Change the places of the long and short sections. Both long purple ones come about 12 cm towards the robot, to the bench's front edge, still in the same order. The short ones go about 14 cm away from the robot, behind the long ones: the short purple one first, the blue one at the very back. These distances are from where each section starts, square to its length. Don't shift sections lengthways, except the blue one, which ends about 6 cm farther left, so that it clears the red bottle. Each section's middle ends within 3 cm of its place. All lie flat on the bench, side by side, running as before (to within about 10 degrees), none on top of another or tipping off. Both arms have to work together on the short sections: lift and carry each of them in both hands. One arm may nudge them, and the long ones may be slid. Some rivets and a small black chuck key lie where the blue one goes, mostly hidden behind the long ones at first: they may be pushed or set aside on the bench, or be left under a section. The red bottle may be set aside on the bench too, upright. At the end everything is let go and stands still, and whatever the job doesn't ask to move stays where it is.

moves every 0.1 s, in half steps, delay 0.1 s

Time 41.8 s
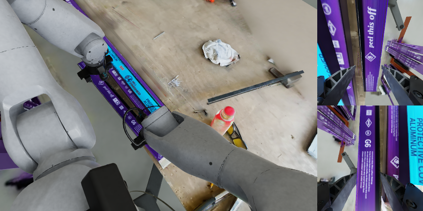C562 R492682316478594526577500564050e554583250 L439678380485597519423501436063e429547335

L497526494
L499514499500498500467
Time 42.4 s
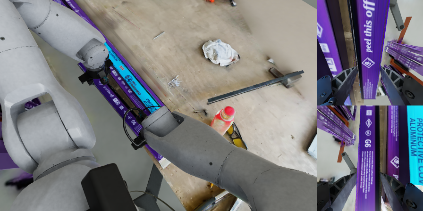C562 R492682316478594526577500564050e554583250 L439682379484597519424500435050e429550338

L500502500500500500481
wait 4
R496484496 L497486497
R492468494 L494468494
R493430498 L494432500
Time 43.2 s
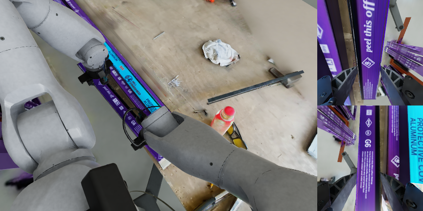C562 R492681315478594526576500564050e554582250 L439681378484597518424500435050e429549336

R496404501 L497406503
R508406512 L508408514
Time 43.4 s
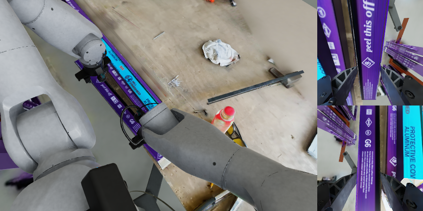C562 R492674315478594525576501564050e555578248 L438674378484597517424499436050e430544332

R515420519e493432484 L518422522
R540452536e487446493 L546454542
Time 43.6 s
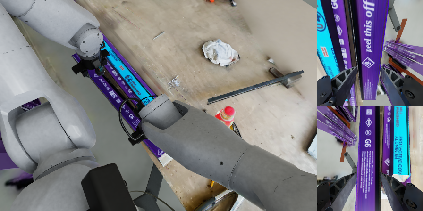C562 R493666315477594525576501565050e555573246 L439666378484597517424499435050e431539328

R564478552503502497490 L569480561504502499490
R579494563501504499490 L589496573503504497490
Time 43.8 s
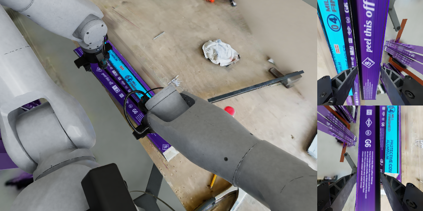C562 R498662319478594526576501565050e554568246 L444662382484597518424499435050e432538328

R585496568503506500490 L596498577501504499490e514552558
R590496571503506500490 L601498583503504500490e520560561
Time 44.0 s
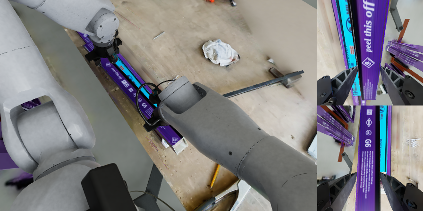C562 R506661325478594526577500564050e554568246 L453661389485597518423499437050e434542333

R590498571e480508522 L601500580503504500490
R578498564501504499490e478512526 L587500571
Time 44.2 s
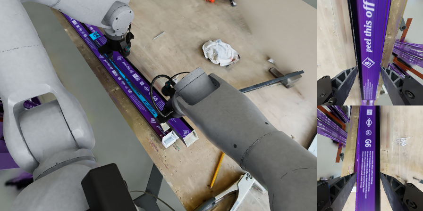C562 R515661332478594526578500563050e553569247 L463661396485597518422499438050e436548339

R568498557501504499490 L575502564
R542524538 L547526544501502499490
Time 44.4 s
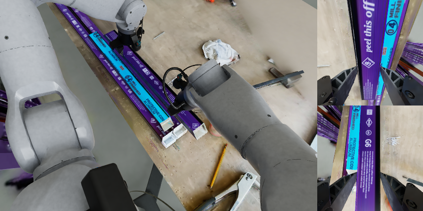C562 R523661338479594527579500562050e551570250 L472661403485597518421500439050e440553344

R522548526 L528550529
R503570509 L505572511
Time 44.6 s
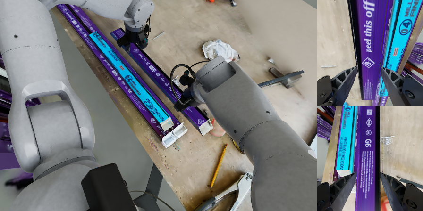C562 R527664341480594527579499561050e550573252 L477664407486597519421500439050e443557347

R496578504 L500578506
R492568500e506562506 L493566501
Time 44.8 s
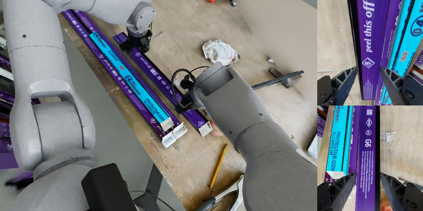C562 R528671342480594527579499561050e549578254 L478672407486597519421501439050e445562349

R492552500e506554500 L494550503
R490534501501504504490 L497532506
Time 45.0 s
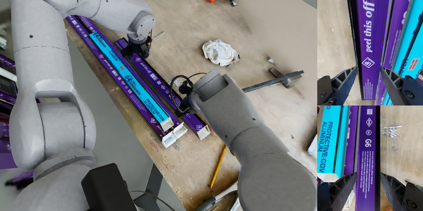C562 R528678341480594527579499562050e549584254 L477678407486597518421500439050e447565351

R492522500 L497524506
R494508503500502503522 L500510506501500501522
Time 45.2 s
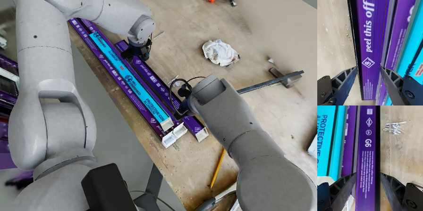C562 R527681341480594527579499561050e550587254 L477681407486597519420500440050e448567352

R497500503500502503522 L498502504501500501522
R496498504501500501518 L500498503500500500517
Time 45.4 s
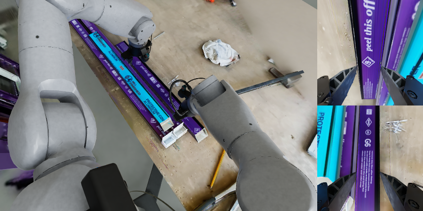C562 R528682341480594527580500560060e550587254 L477682407485597519420500440061e448567352

R490498504
R490498504
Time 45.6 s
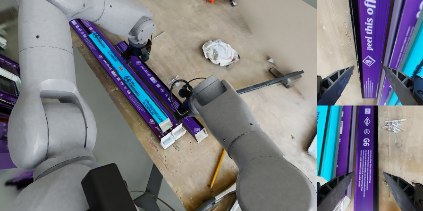C562 R528682341480594527580499560070e550587254 L477682408485597519420500440070e448567352

R491498503
R491498503
R490498504
R490498504
R491498503
R490498504
R490498504
R490498504
R490498504
R490498504
R491498503
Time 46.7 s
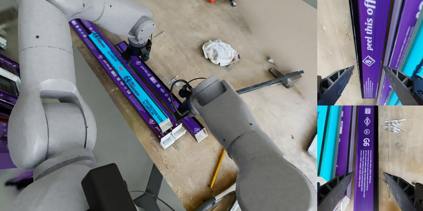C562 R528682341480594527580499560070e550587254 L477682408485597519420500440070e448567352

R493498501
R496498501
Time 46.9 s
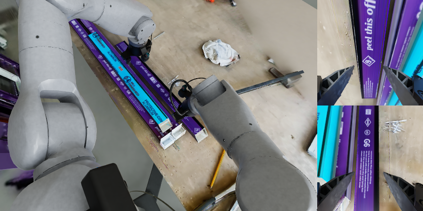C562 R528682341480594527580499560070e550588254 L477682408485597519420500440070e448567352

R496498501
R496498501
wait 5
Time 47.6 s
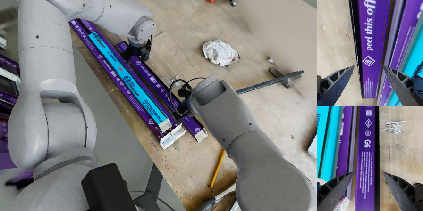C562 R527682341480594527580500560070e550587254 L477682408485597519420500440070e448567352

R500484500 L501484501
R500468500 L501470501
R506440500 L503442500
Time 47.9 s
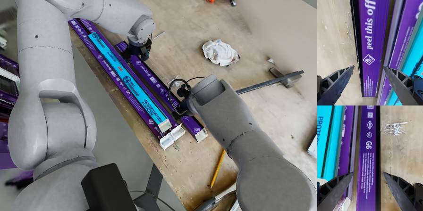C562 R526681341479594527579500561070e550586254 L477680408485597519420500439070e448566351

R513420502 L501422499
R494428503 L483430500
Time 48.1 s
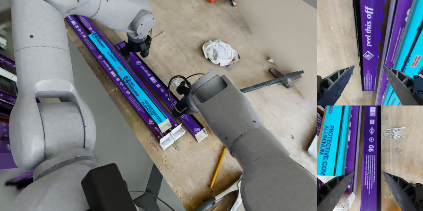C562 R525675341478594527579501561070e550583253 L477674407485597518420499439070e446563350

R472446499500502497500 L460450496
R434474491497500497500 L425478488
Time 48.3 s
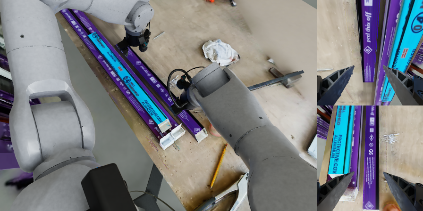C562 R523668341479594527580501560070e551579252 L474668407486597519420500440070e443559348

R411490491497500494500 L406490485
R404500486497498497494 L401500484500498500494
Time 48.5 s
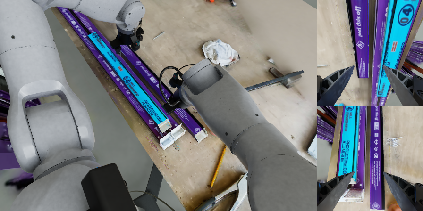C562 R516666340480594526580500560070e550577253 L467666406486597519420500440070e438556345

R414500488499498499494 L413498487501498501494
R445500494499498499495 L438498490
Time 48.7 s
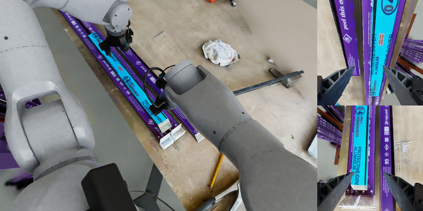C562 R507666339481595525580500560067e548578255 L457666405486597519420500439067e435553342

R463500496 L461498493
R489500500 L483498497
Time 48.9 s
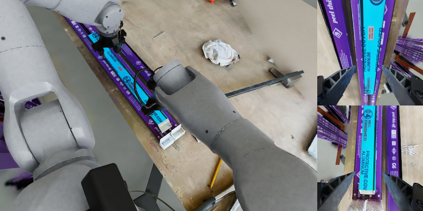C562 R501666338480595525579501561065e546579256 L452666404485597519421500439065e433552341

Re493488504 L493500498
R507500502e494488503
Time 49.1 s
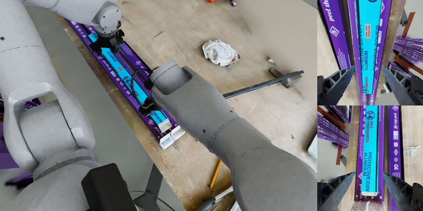C562 R499666338480595525579501561065e546579256 L450666404485597519421500439065e433551340

R511500503
R508500503
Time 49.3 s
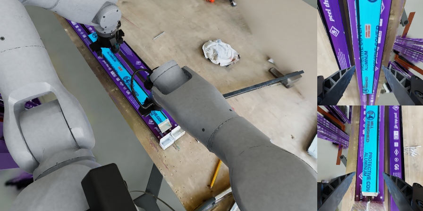C562 R499666338480595524579501561065e545578256 L450666404485597519421500439065e433551340

R508500503
R508500503
R507498502
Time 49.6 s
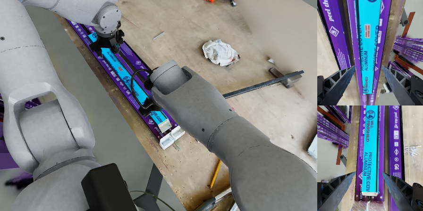C562 R499666338480595524579501561065e545578256 L450666404485597519421500439065e433551340

R504498502
hold
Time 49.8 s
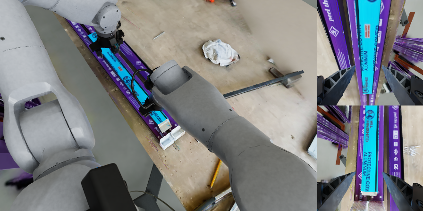C562 R500666338480595524579501561065e545578256 L450666404485597519421500439065e433551340

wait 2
R501510504503502500500 L503510506
R500522506506504503500 L504520510500502500500
R496538501 L503536509
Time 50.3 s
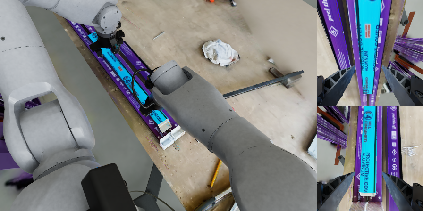C562 R500667339481594527580499560065e546578256 L450667404485597519420500440065e433552341

R497546497 L503544506
R499538499 L501538501
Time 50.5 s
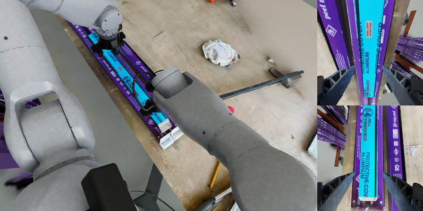C562 R500671339480594528580500560065e546581256 L451671405485597520420500440065e433555342

R497528500 L501528501
R499514501500500500466 L500514503500500500465
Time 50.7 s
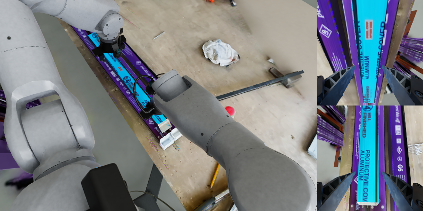C562 R500675339480594527580500560065e546583257 L451675405485597519420500440065e433558344

R499506499500500500466 L501504501500500500465
R497502500500500500478 L500500503501500499478
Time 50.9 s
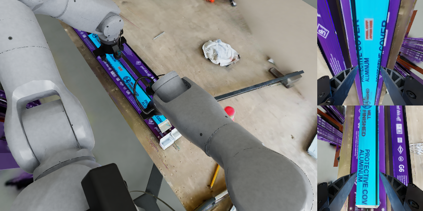C562 R500675339480594527580500560050e545584257 L451676405485597519420500440049e433558344

R497502500500500500485 L501500501501500499484
R499502499500500500485 L501500501500500500484
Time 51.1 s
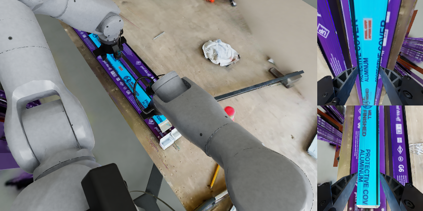C562 R500675339480594528580499560046e545584257 L451676405485597519420500440046e433558344

R499502499499500501485 L501500501500500500484
hold
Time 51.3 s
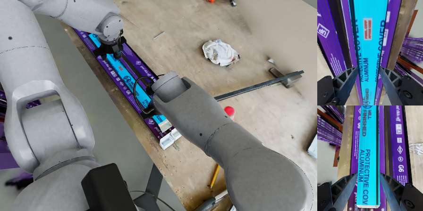C562 R500675339480594528580499560046e545584257 L451676405485597519420500440046e433558344

hold
hold
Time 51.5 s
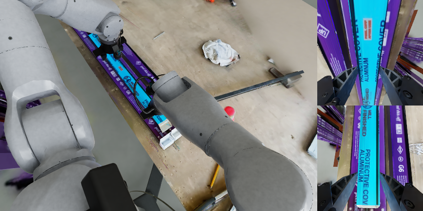C562 R500675339480594527580500560046e545584257 L451676405485597519420500440046e433558344

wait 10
R497486497 L500484500
R499470499 L500468500
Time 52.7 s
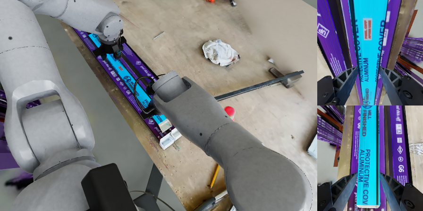C562 R500675339480594527580500560046e545583257 L451675405485597519420500440046e433558344

R503444500 L504442502
R507428502 L508426503
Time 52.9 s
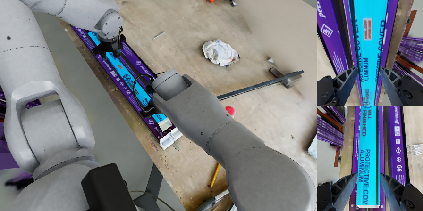C562 R500672339480594527580500559046e546581257 L451672405485597519420500440046e433555343

R535444511503500497490 L536444515
R560468520504500493490 L560470523
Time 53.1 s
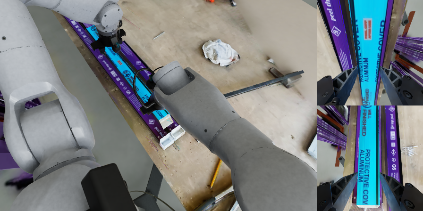C562 R502665340480594527580500559046e546578256 L453665405485597519420500440046e434552341

R590488530504500490490e496474496 L590490530
R605494535506500489490e493482501 L604498536
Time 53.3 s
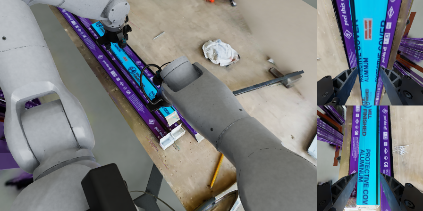C562 R511663342482594528581498559047e547575255 L462662409485597519420500440046e437555344

R615496539506502486490 L614502538
R612498539505502487490 L608504538
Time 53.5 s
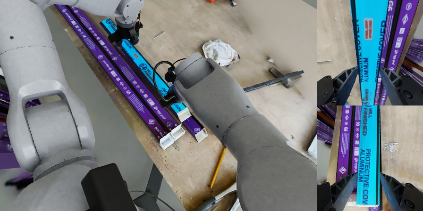C562 R520663345485594530581494559047e546574255 L471662412486597520420501441047e441558347

R602508535506500489490 L597514532500502503490
R593520530504500490490 L587526528
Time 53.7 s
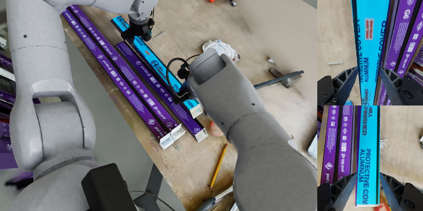C562 R531663349489594531581490558047e545575256 L483662416487597520420502440047e449562350

R560552517502500493490 L553556513
R535576508503500494490e503568506 L527580502
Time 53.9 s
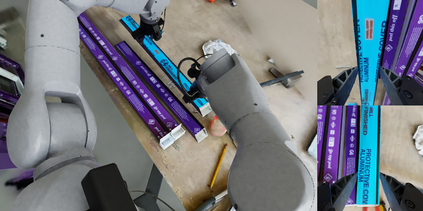C562 R539666351491594532580488558047e545579257 L492665419488597520419502441047e458565352

R510572499e508564500 L500580492
R503556497 L496562493
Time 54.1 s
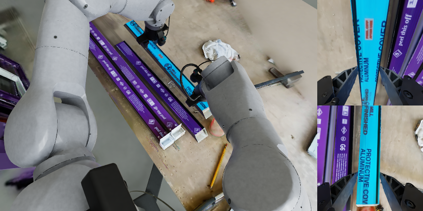C562 R542674351493594532580486559048e545585258 L494673419487597520419502441047e463569353

R503532500 L496540496
R503520503 L494530497
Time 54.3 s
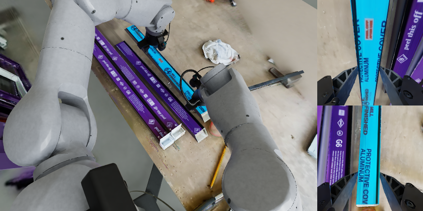C562 R541679351492594532580487559048e545589258 L494678418487597520419501441047e465572353

R503506506501502499514 L494514500499500501514
R503502503501500499511 L494506497499500501512
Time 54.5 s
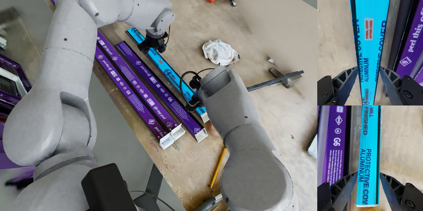C562 R542680351492594533580486558048e545590258 L494681418487597520419501441048e466574353

R501500501500500500509 L497502497499500501509
L497502497
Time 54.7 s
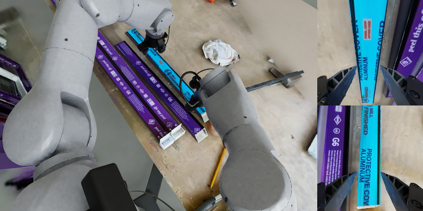C562 R542681351492594533580486558058e545591258 L494681418487597520419501441058e466574354

L497502497
L497500497
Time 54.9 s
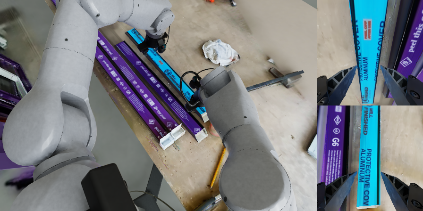C562 R542680351492594533580486558058e545591258 L494681418487597520419501441058e466574354

L497500497
hold
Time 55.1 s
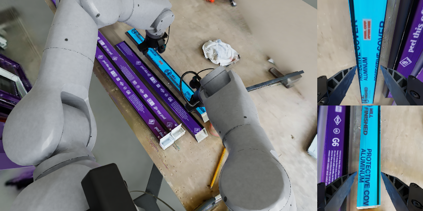C562 R542681351492594533580486558058e545591258 L494681418486597519419500441058e466574354

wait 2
R499484499 L499486499
R499468499 L499470499
